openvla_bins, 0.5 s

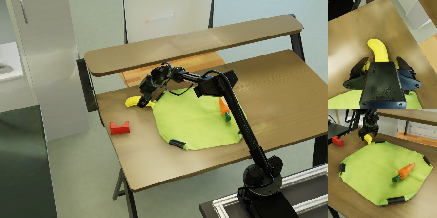R -73 -38 1473, -51 50 70, 17 -74 66, 56. Camera 1002, 0 -73 -68

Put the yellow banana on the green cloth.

128 128 128 128 128 128 255
